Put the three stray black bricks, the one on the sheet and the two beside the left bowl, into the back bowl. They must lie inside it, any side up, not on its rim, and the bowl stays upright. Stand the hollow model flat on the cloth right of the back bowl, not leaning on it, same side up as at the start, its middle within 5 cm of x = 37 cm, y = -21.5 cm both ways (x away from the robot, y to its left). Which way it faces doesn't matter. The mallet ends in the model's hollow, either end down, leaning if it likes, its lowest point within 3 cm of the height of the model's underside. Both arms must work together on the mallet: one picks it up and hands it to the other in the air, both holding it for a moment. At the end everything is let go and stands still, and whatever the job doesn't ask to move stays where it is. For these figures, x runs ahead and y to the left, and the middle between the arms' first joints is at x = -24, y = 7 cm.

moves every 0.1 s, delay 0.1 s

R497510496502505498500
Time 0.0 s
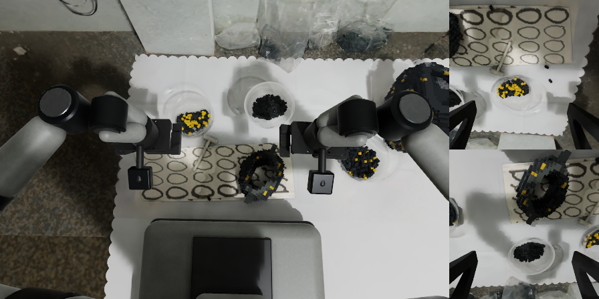C576 R537657291494600498400494505089e597602228 L454657293501600499400501501089e395598233

R492521490504509496500
R486538480507514493489 L500502499
R485550475509519491489e503513485
R480556468509521491487e497524487
R483553473511522489493
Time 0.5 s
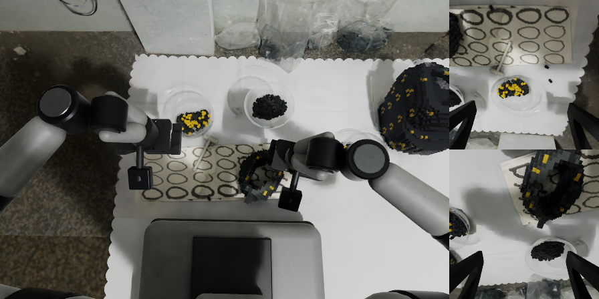C576 R533676283513598512406508533075e597610223 L454657293501600499400501501089e395598233

R485551481511522490493
R482553480508520493500e475554493
R489542489506516495500e478533501
R495529498505511495500
R497510506505506498500
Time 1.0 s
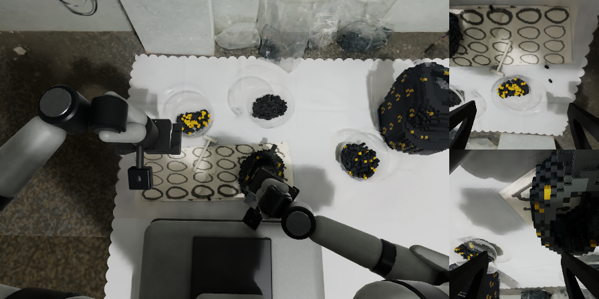C576 R530698278535591521423515563068e590628220 L454657293501600499400501501089e395598233

R495505498e496503502
R496502496
R498501499
hold
R498501500
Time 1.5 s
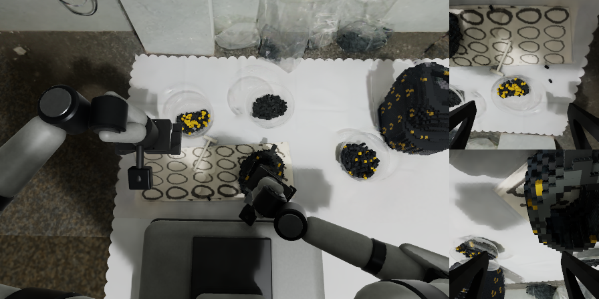C576 R528699277535591521424514564068e588631221 L454657293501600499400501501089e395598233

R498501499
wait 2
R502507506
R504514512500501500500
R506518515
R502518513e494497513
R500523507e493499512
R500523506
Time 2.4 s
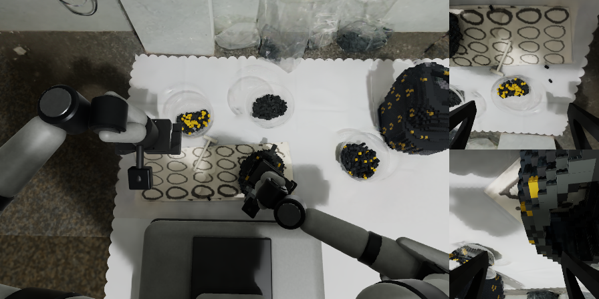C576 R532709282535591520425515564068e586632223 L454657293501600499400501501089e395598233

R497525503
R498529499
R500527497
R501524497e493506502
R499513499500500500460e496502503
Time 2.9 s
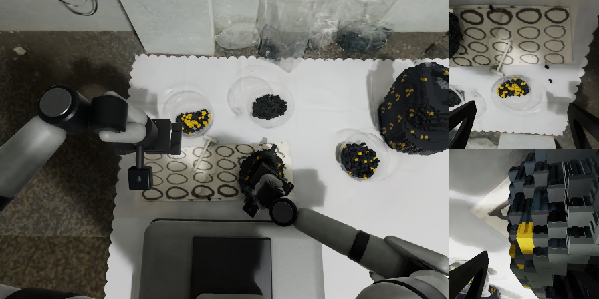C576 R533722283535591521425514565068e583635224 L454657293501600499400501501089e395598233

R498503500500500500460
R495497502500500501460
R497497501500500501479
R497498501500500501484
R497498501500500500484
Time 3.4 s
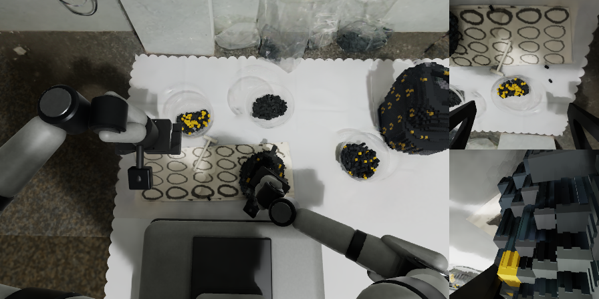C576 R533724282535591520425515565028e582636225 L454657293501600499400501501089e395598233

R497498501500500500484
R497498501
R499498501
R500498501
hold
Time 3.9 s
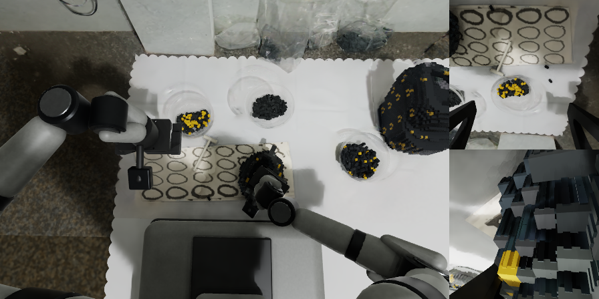C576 R532723282535592520425515565028e581636225 L454657293501600499400501501089e395598233

hold
hold
hold
hold
hold
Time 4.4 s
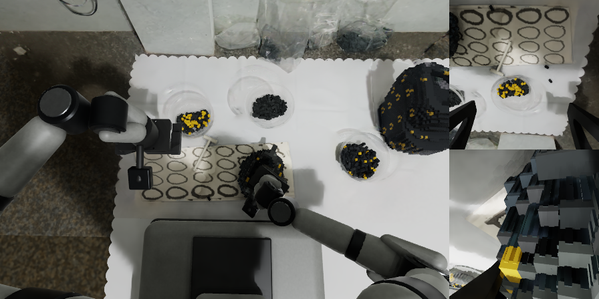C576 R532723282535592520425515565027e582635225 L454657293501600499400501501089e395598233

hold
R500489500
R500477500
R501460503502502500490
R505452502502505500490
R518458516503508500490
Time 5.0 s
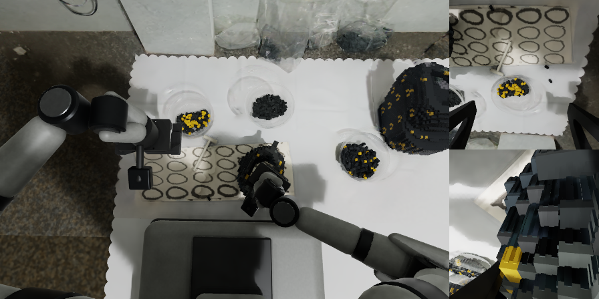C576 R531709283535592520427513567027e585630226 L454657293501600499400501501089e395598233

R531469531504509499490e512469512
R546485543504510498490e509472513
R548494549504508498490
R548500548503507498490
R545503544502507499490
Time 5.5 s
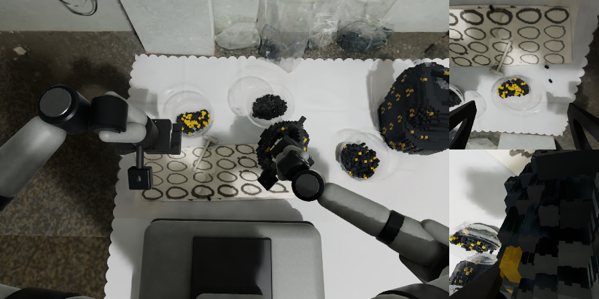C576 R550701301539590519438511577027e589621231 L454657293501600499400501501089e395598233

R544502546503507500490
R542500547504507500490
R540500547504507500490
R540501546503507501490
R539503545503507501490
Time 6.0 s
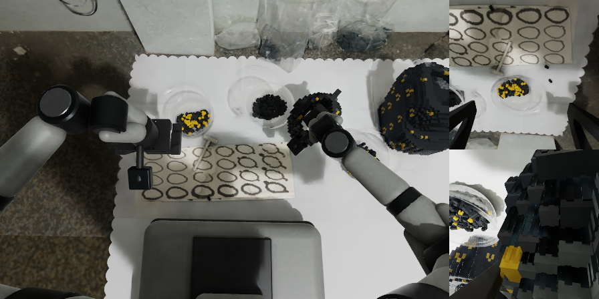C576 R574702323542589517448508585027e585621237 L454657293501600499400501501089e395598233

R537504544504507500490
R525516533503505500490
R514526522
R502535510
R496536504
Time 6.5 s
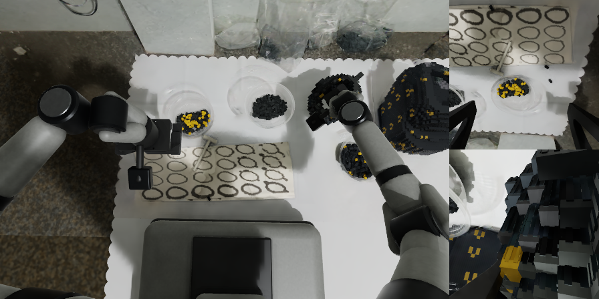C576 R588711336544588516455506589027e575625246 L454657293501600499400501501089e395598233

R495528502
R495522499
R498518498
R500517498
R499511498500500501540
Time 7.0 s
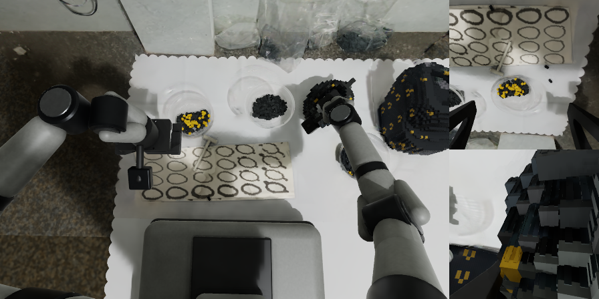C576 R587721337544588517455505589027e566628251 L454657293501600499400501501089e395598233

R498505499500500501540
R499502500500500501532
R499503499500500501511
R501504498
R502504497
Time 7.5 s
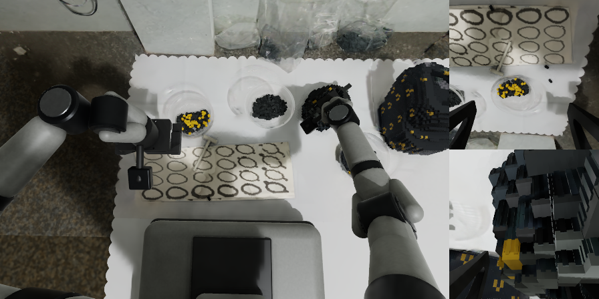C576 R586721338543589518454504589067e564628252 L454657293501600499400501501089e395598233

R501504496
R500503497
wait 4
R498492501
R496483503
R500470503
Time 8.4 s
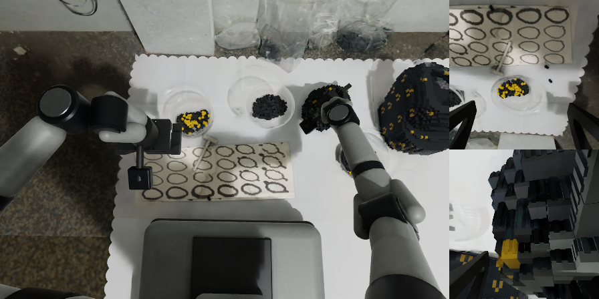C576 R584719338541589518454504589067e568627249 L454657293501600499400501501089e395597234

R506463501 Le501485501
R504457495504498504500 L504509503501502500495e504491505
R499454489508494511500 L505515509504504501495
R488464480510491516495 L513532512504507501485
R478479473511489519495 L522545511503511500488
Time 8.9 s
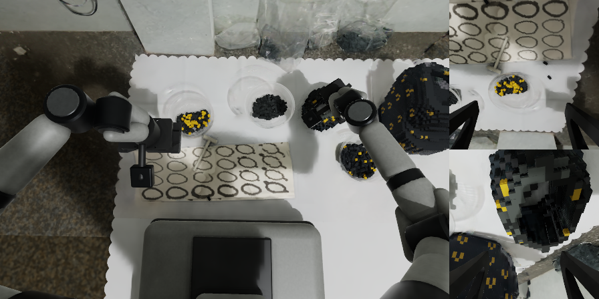C576 R578697337525591532447485584065e584620239 L455663297498600503400498505078e398600236

R463488468511488521491 L526552513503512499480e521540519
R456487470511488521494 L528552514504513499487e524540518
R455485472512488521490 L527553514504514500479
R455485473512488521493 L529552514504513499487
R455485472511488521490 L528554512504513499478
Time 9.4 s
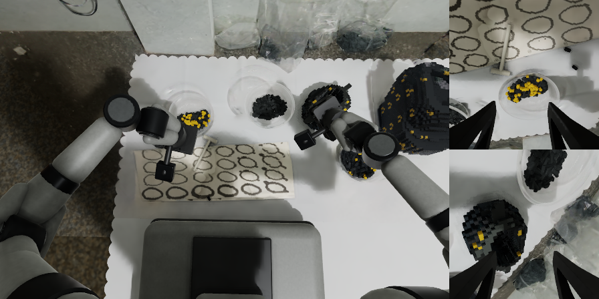C576 R554688325480582554444445562049e597613224 L464689306497599512404494526042e410621243

R452485472511487522494 L529554512504514500486
R451484473512487522491 L524551506503513500491
R450485472512487522494 L521546500502511499500e523520500
R453485474511488520491 L513534497501507498500e508501503
R458487477510489519495 L505523500501504499500
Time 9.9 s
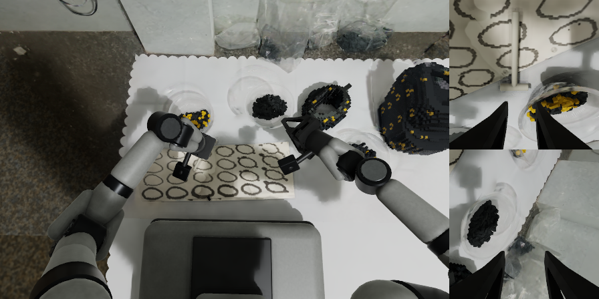C576 R529679313441552561460415534034e599614218 L473715307500598517410493543027e424639243

R469490484507492514495 L500511506
R477493489505495510500 L501510501
R490497495502498504500 L508505497e500492506
R495499497 L506502499e499492506
R498500499e500504497 L503498500
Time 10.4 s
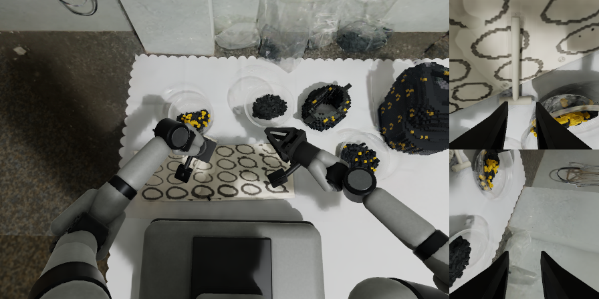C576 R520676309429538560470407524030e597619216 L473719309500598520410491543027e424638244

R498500499e500504497
R499501499
R498500499
hold
hold
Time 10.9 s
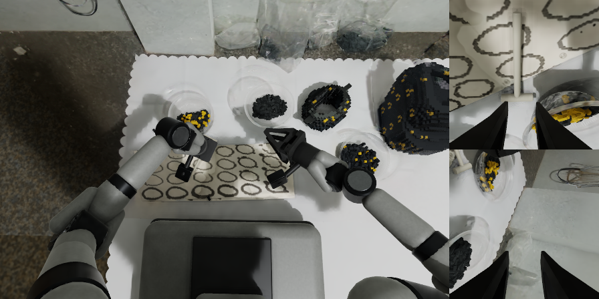C576 R520676308429538559471408524030e597620216 L473718310500598520410491543027e424637244

hold
hold
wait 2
L501512501
L501525502
L502529502
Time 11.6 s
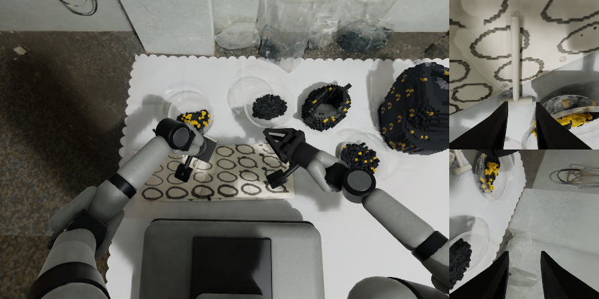C576 R519676308429538559471408524030e597620216 L470723310499598520410490543027e425636245

L509526500e514495512
L508520501e511491513
L504512503
L505500509502500499474
L505499503501501500474
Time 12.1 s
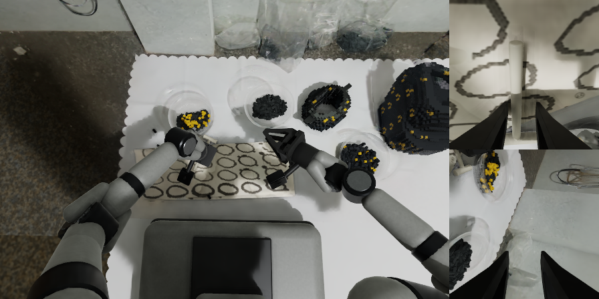C576 R519676308429538559471408524030e597620216 L472733310499598519410491543012e430635248

L504499502501500500489
L504499501501500500493
L504499502501501500493e502497503
L504498502501501500493e502497503
L502500500
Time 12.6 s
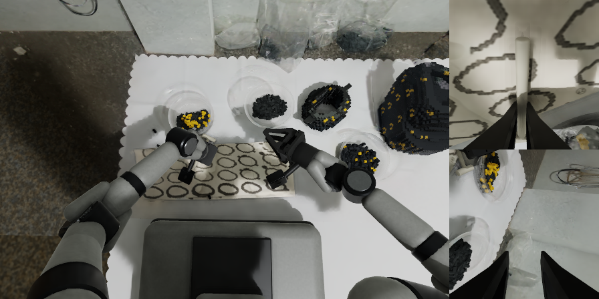C576 R519676308429538559471408524030e597620216 L472733310499598520411490544008e430635249

hold
hold
hold
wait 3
L500489500499499500493
L500477500499498500493
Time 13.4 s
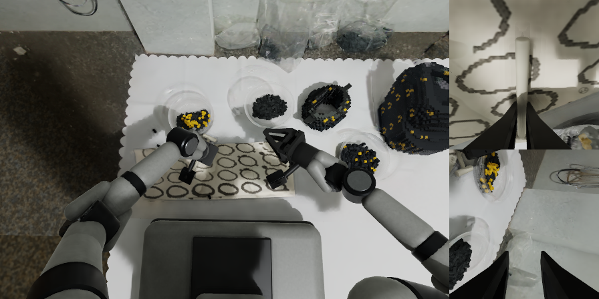C576 R519676308429538559471408524030e597620216 L474732309500598519410492543008e429634249

L500464502497488499493
L492460503494477500493
L499461503492474499493e490490502
L508462504491473498493e495487507
L515466508491472499493
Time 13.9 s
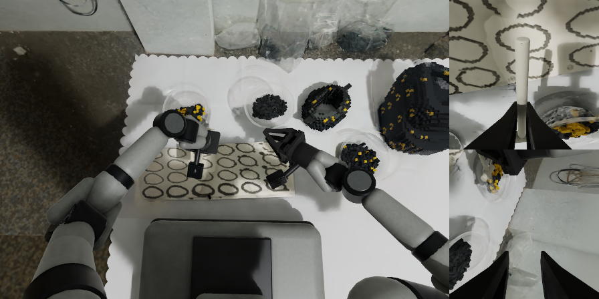C576 R519676308429538559471408524030e597620216 L476715310499600508401498512008e426632249

L517468513492472499493
L525468516492472498493
L531469516491472497493
L532469516491472497493
L531469516492472498493e516483517
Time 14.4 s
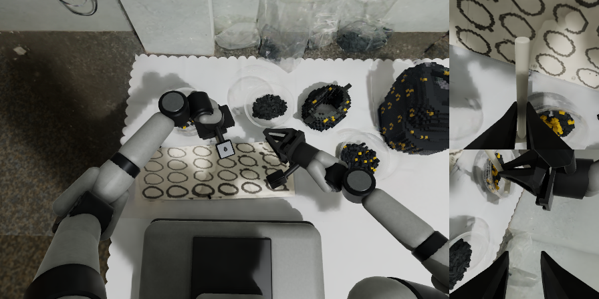C576 R519676308429538559471408524030e597620216 L488698316502599489411497455008e431629254

L529470515492474498493e515478519
L526469517494476498493
L520477513495482499493
L515485507496489499493e509485510
L508493503498495499493e503486507
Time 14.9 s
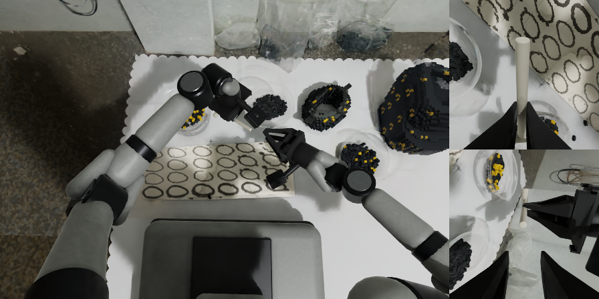C576 R519676308429538559471408524030e597620216 L500687321511597478433491426008e438624260

L501496504
L500498503
hold
hold
hold
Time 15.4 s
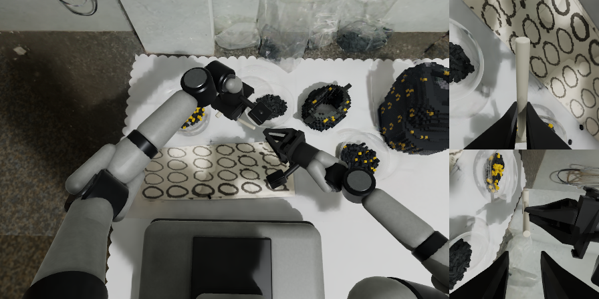C576 R519676308429538559471408524030e597620216 L501686322511597478434491425008e439621261

hold
hold
hold
R493502505
R486504510
R484506513499500500500
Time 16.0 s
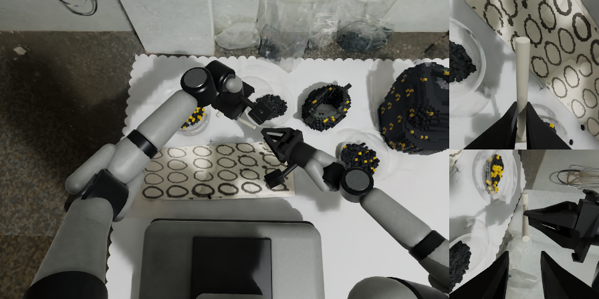C576 R516676309428538559471407525030e596623217 L501686322511597479434491425008e439621261

R487508513
R488505513
R488505512
R493504507500500499470
R498502503500500499470
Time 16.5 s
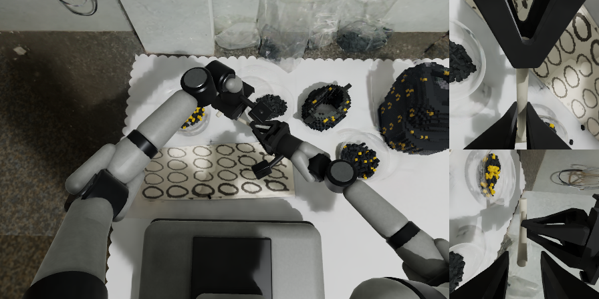C576 R510679315429538559471408526015e591629220 L501686322511597479434491425008e439621261

R502501502501500499485
R501499502501500500492
R501499502501500500492
R501500501501500500492
hold
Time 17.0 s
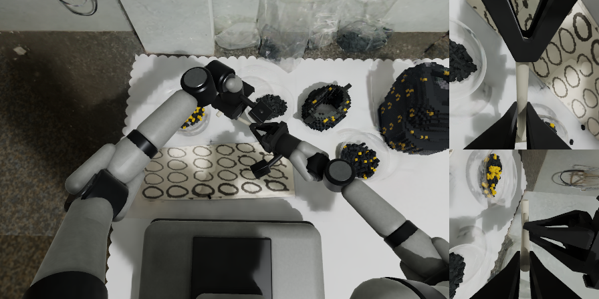C576 R510680315429539558471408525008e591630220 L501685322512597479434492425008e439621261

hold
hold
hold
L499501500500500500523
L499501500500500500523
L500500500500500500518
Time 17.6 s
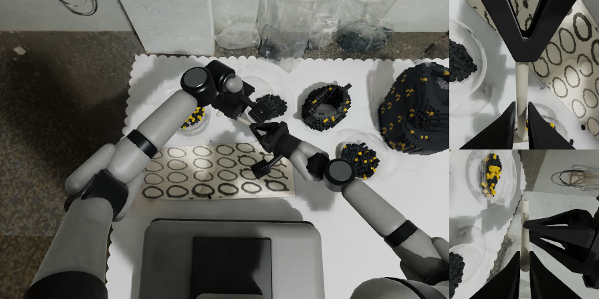C576 R510680315429539559470408525008e591630220 L501685322512597479434492425028e438621261

hold
hold
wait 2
L498488502
L496477505
R510499504496503497492 L483475507503491502500
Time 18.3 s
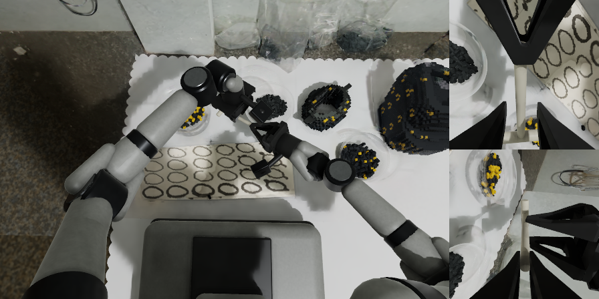C576 R510680315429539559470408525008e591628220 L502682322512597479433492426029e436619261

R521499509493506495492 L470481507507482504500e469473495
R539498516489511490492 L458499501508476505500e462474489
R553498522485514486492 L451508501510473506500
R560496526484515484492 L455516501510471506500
R561495526484516485492 L462526496509472506500
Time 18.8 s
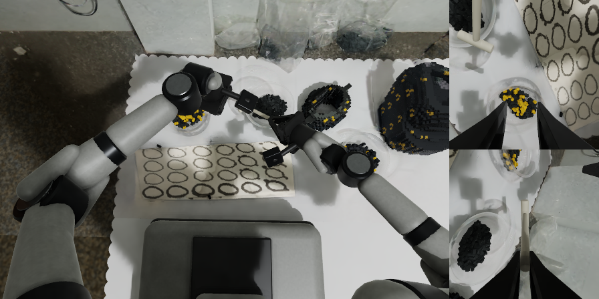C576 R529680322449562559464422551008e595620222 L485678325511599499471502404029e424614257

R561496525483516485492 L470534495510473506500
R564498525482516484492 L474535497510472506500
R564496526482517484492 L478538496510472505500
R561493526483517485492 L482539496510473505500
R551493524485515488492 L492539496509475504500
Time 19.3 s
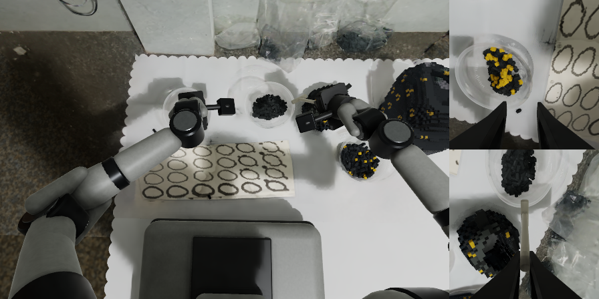C576 R562680333486589544466454582008e595612228 L471696323496598519520519404029e424625251

R548494523486514489492 L494539499509475504500
R535495517489510491492 L498530500508481503500
R522495512493507494492 L502523498505487502500
R507496506497503498492 L502511500502493501500
R503498502 L499502502
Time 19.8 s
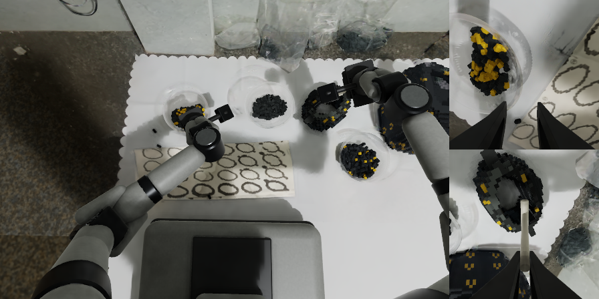C576 R578679340503596529475472593008e591611236 L470710321486596525545529415029e433639247

R502499500 L498497504
R502499500 L497498503
R502499500 L497498503
R502499500 L497498503
L498499502
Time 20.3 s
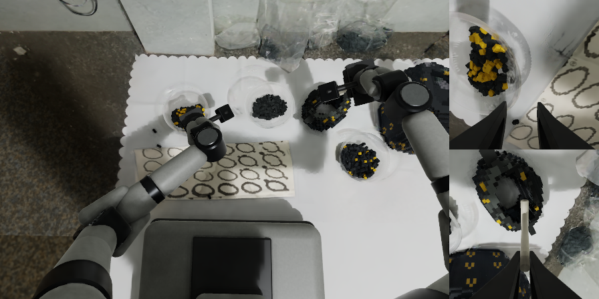C576 R578679340504596529476473593008e590611237 L470710322486596526546529416029e434640247

hold
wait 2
R500510497
R499520493
R498532493
R499539494
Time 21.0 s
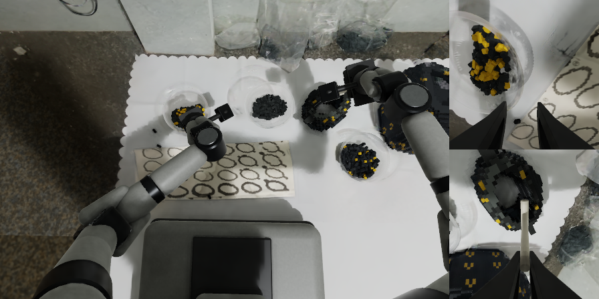C576 R579682340504595530476472593008e590613237 L469710322485595526546530416029e434640247

R497542495
R496540497
R495532497
R496525497
R496519499
